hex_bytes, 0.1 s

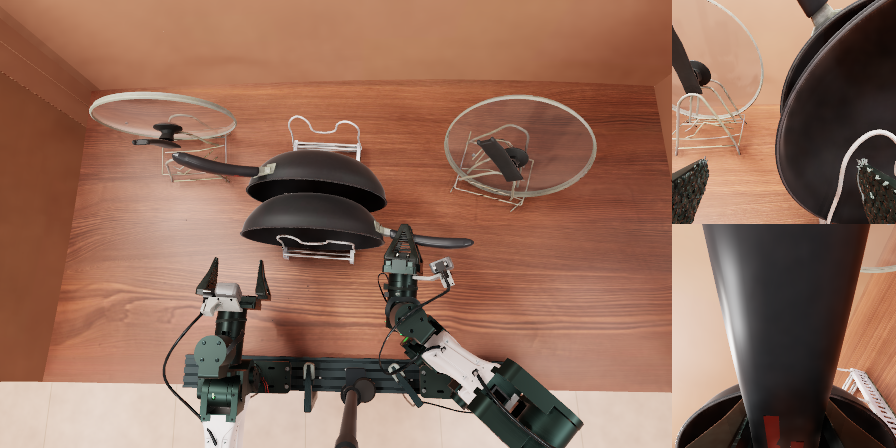R 102 797 161, 9 -5 99, 28 96 3, 28. L -240 814 96, 6 5 100, 100 2 -6, 91. Camera 1019, -5 98 22, 100 5 0

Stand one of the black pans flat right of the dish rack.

81B7D97F07FE7FA7C5FFF800800800800800800000
